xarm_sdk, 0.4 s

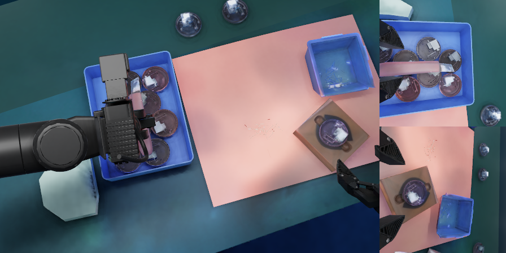R 340 -327 120, 69 27 -67, 36 -93 1, 80. L 403 141 128, 33 4 -94, 16 -99 1, 47. Camera 148 18 1046, 26 0 -97, 1 -100 0
right.set_servo_cartesian([339.6, -327.4, 120.4, 179.6, -47.9, 21.5])
right.set_gripper_position(630)
left.set_servo_cartesian([403.5, 141.0, 128.3, 179.5, -19.3, 9.2])
left.set_gripper_position(369)

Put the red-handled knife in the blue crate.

left.set_servo_cartesian([340.4, 143.9, 153.2, 179.8, -31.7, 3.0])
left.set_gripper_position(374)
